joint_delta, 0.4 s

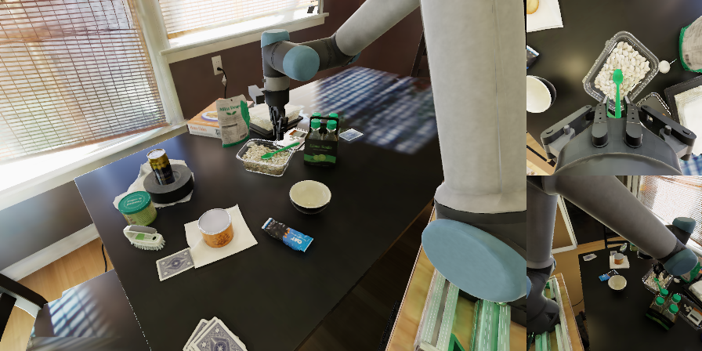R joints -206 -62 100 -128 -90 -80, 607 -152 135, 0 0 -100, 80 -60 0, 30. Camera 162 471 555, 51 -60 -62, -79 -60 -7

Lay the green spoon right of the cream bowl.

R496501501499501499501
